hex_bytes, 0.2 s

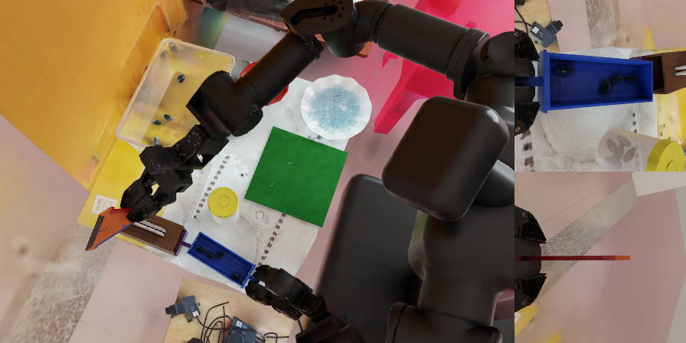R -279 1117 268, -71 51 -48, -56 0 83, 4. L -6 1278 137, -61 70 36, 51 1 86, 10. Camera 1317, 0 95 31, 100 0 0

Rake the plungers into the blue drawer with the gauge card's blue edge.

7E580B83A800800800FFF8147EC84D80B8197E7FFF
